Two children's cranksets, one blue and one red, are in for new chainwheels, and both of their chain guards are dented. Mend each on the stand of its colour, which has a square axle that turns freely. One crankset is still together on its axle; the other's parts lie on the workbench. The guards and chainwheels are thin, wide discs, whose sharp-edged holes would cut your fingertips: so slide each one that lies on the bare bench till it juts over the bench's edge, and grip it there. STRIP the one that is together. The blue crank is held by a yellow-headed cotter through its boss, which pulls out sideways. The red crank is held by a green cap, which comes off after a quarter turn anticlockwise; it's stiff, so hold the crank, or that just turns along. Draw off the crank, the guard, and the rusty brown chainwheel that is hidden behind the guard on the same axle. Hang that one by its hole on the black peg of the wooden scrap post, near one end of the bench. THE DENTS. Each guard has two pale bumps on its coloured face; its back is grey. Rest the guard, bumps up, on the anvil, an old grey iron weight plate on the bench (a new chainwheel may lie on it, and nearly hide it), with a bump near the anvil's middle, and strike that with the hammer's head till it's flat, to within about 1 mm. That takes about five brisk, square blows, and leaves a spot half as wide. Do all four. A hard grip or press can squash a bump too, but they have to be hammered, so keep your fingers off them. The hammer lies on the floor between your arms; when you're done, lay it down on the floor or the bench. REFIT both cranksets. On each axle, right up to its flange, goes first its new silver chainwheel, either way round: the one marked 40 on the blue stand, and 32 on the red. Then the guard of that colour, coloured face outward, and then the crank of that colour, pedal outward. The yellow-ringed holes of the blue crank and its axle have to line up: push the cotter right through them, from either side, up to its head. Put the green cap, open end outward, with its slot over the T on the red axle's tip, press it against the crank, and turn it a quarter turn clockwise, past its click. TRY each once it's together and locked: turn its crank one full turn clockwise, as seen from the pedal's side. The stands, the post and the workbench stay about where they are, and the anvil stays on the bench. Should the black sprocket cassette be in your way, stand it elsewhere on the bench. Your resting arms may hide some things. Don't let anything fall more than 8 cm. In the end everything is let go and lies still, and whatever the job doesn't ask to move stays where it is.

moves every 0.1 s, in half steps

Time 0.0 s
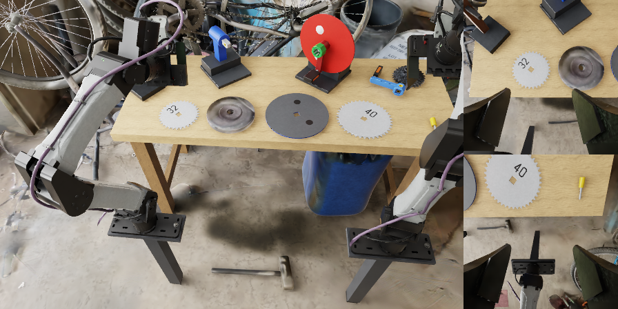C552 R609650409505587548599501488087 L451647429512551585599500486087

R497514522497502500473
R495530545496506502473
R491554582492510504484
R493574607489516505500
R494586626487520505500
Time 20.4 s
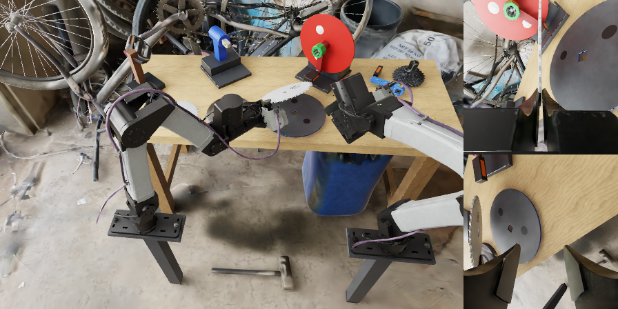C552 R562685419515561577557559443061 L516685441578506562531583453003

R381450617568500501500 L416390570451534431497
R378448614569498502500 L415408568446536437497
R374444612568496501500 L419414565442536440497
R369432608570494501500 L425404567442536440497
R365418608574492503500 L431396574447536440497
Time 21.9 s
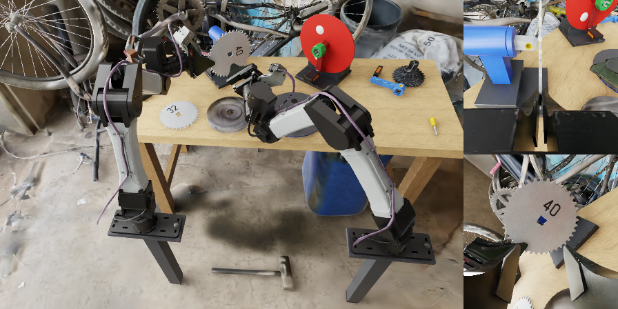C552 R497674469496478598564574519061 L474676481587500549549498413003

R480482483510494503500 L509452501510508497497
R480488483509494501500 L508452503510506497497
R480492486507494500500 L508452503511506495497
R482496487504494501500 L505456503510504497497
R487502494 L504470501507504497497
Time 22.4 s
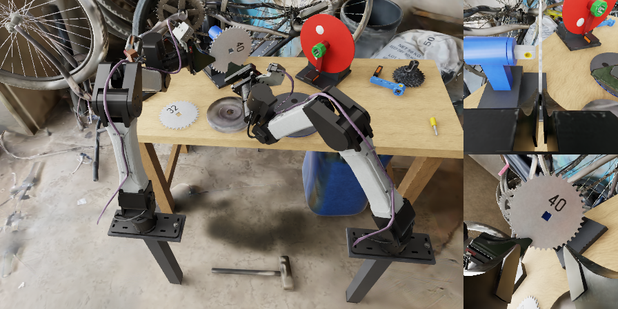C552 R495671467494474596563574524061 L475673481588498547547499412003

R494506498 L503480500506502499497
R499506502 L501486498
R500504500 L500490500
L500490500
L500490500
L500490500
L500490500
L500490500
L500492500
L500492500
L500492500
L500492500
L500492500
L500492500
L500492500
L500492500
L500492500
L499492502
L498490503503496500497
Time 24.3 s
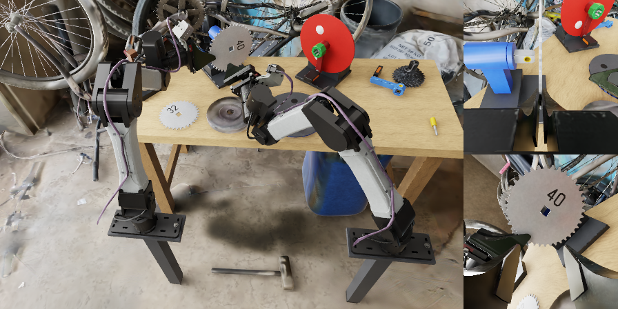C552 R495672467493474596563574524061 L475671481589497546546500411003

L498492503
L499494502
hold
hold
L499504502
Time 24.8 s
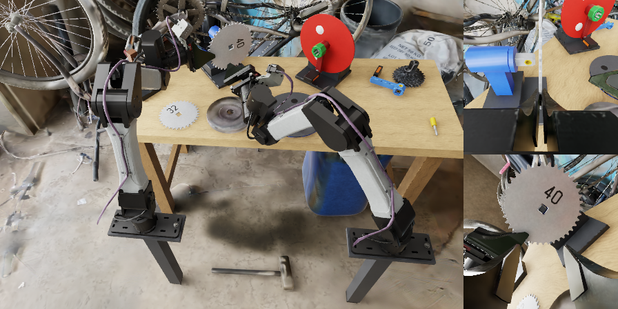C552 R495672467493474596563574524061 L475670481588496547547501412003

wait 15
L497504500
L494504501
L495504504500498500497
L493504507500496500497
L490504510500492500497
L488504514500490500497
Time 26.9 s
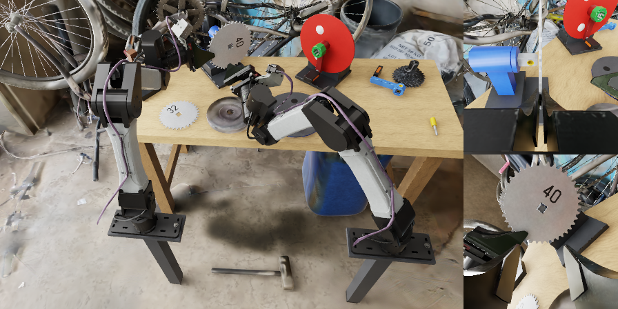C552 R495672467493475596563574524061 L475670482587496548548501412003

L488506514500492500497
L490504510500494500497
L493504507
L493504507
L493504507
L493504507
L493504507
L493504507
L493504507
L493504507
L493504507
L495504507
L495502507
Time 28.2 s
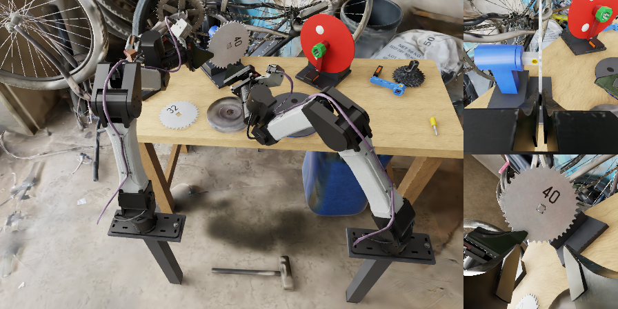C552 R495672467493475597563574524061 L474670483586496551551501414003

L498502503
hold
L504502498
L505502496
L505502496
L505502496
L505502496
L505502496
L504502498
L504502498
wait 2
L502502501
